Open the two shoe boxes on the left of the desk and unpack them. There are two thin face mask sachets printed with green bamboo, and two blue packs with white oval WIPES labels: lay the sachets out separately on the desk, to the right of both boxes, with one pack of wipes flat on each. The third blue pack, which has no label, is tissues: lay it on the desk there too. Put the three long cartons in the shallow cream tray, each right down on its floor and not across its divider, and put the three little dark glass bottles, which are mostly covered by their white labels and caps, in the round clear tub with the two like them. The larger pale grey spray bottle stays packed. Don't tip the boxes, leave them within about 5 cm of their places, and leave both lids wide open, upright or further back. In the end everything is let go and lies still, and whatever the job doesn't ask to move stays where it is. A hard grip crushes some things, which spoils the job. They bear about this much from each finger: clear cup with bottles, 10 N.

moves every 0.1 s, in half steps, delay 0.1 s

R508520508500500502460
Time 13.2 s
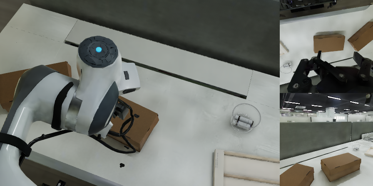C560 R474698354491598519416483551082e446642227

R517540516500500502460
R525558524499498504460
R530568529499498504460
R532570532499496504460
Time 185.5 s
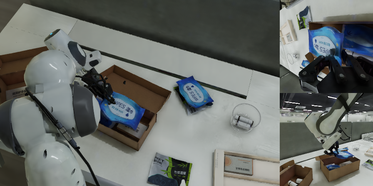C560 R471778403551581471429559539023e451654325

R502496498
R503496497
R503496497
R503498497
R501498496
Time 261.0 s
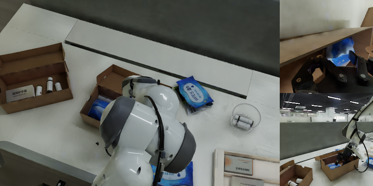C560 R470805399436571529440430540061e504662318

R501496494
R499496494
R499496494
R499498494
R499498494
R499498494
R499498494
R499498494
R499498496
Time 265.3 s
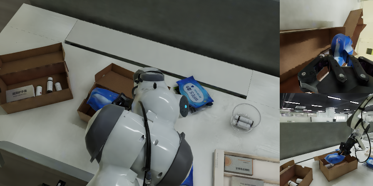C560 R476779399430562534447422534028e499648305

R502458500500504508490
R496476501499504506490
R493486503497504505490
R495488505497504505490
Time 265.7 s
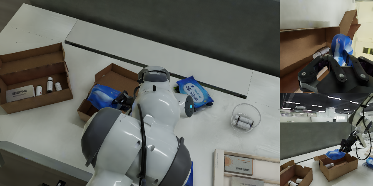C560 R477776398429561535448421533028e498646303

R497488505497504505490
R499488506499504504490
R501490506
R501494504
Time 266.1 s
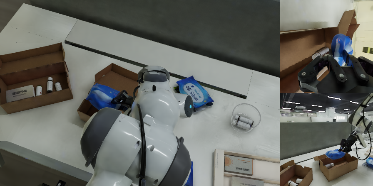C560 R476775399428560535451420535028e498646303

hold
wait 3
R523498491
R543494483
R563490473
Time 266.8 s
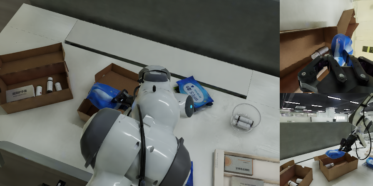C560 R477774398428559536452420535028e498645301

R575490468
R578492464
R577492466498494498490
R575492468498494498490
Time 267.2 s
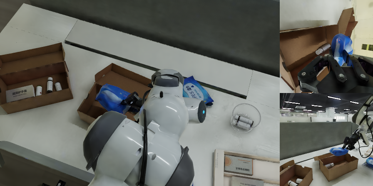C560 R488771394428559538453419536028e499645298

R576492470498494498490
R576494472498494498490
R578494472498494498490
R578494474498494498490
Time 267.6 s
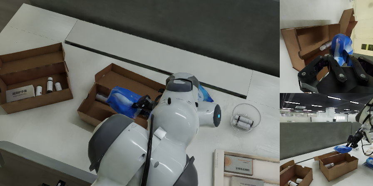C560 R499769390428558538453419535028e501644296

R578496474497494497490
R579496477497492497490
R579498477497492497490
R580500481496492499490
